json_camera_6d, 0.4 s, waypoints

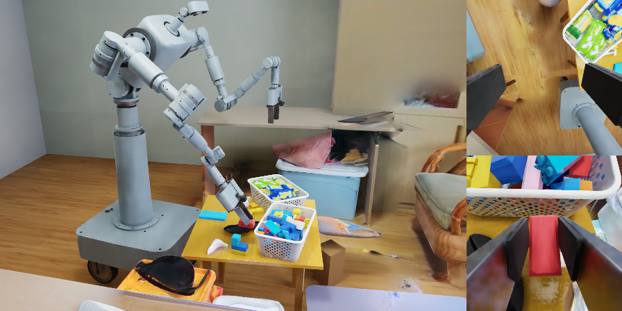R 64 273 1778, 59 80 10, -29 33 -90, 31. L 219 -199 2266, 0 94 33, -38 31 -87, 88. Camera 983, 0 -94 -34
{"right": {"position": [0.064, 0.273, 1.778], "rotation": [0.755, -0.496, -0.428, -0.295, 0.326, -0.898], "gripper": 0.031}, "left": {"position": [0.219, -0.199, 2.266], "rotation": [0.926, 0.129, -0.354, -0.377, 0.309, -0.873], "gripper": 0.088}}

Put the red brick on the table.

{"right": {"position": [0.055, 0.340, 1.797], "rotation": [0.757, -0.493, -0.428, -0.301, 0.317, -0.899], "gripper": 0.025}, "left": {"position": [0.219, -0.199, 2.266], "rotation": [0.926, 0.129, -0.354, -0.377, 0.309, -0.873], "gripper": 0.088}}
